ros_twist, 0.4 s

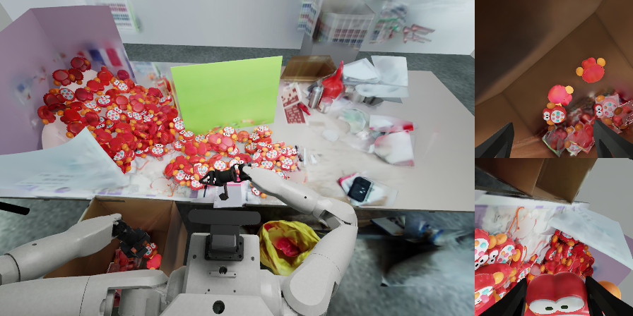R 489 131 193, -3 90 -43, -41 38 83, 51. L 222 397 18, -15 -26 -95, -79 62 -5, 68. Camera -85 -24 1097, 63 0 -78, 4 -100 2

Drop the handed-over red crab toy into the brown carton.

right_twist: {linear: {x: 0.000, y: 0.000, z: 0.000}, angular: {x: 0.00, y: 0.00, z: 0.00}}
right_gripper: {position: 0.035}
left_twist: {linear: {x: 0.175, y: -0.085, z: 0.219}, angular: {x: -0.14, y: -0.23, z: -0.36}}
left_gripper: {position: 0.069}
